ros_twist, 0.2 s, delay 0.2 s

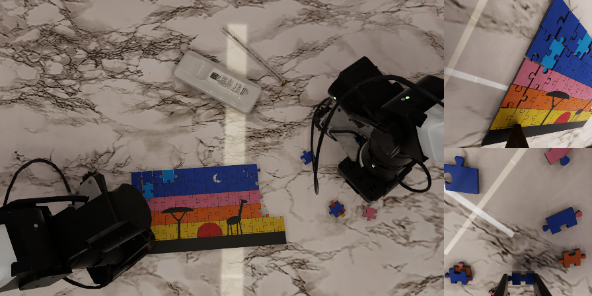R 235 -225 22, -3 -2 -100, 65 -76 0, 24. L 143 88 17, 20 -43 -88, 52 -71 47, 0. Camera -2 -4 859, 32 -1 -95, 2 -100 2

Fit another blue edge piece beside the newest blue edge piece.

right_twist: {linear: {x: 0.039, y: 0.130, z: 0.009}, angular: {x: 0.01, y: -0.02, z: 0.66}}
right_gripper: {position: 0.021}
left_twist: {linear: {x: 0.000, y: 0.000, z: 0.000}, angular: {x: 0.00, y: 0.00, z: 0.00}}
left_gripper: {position: 0.000}
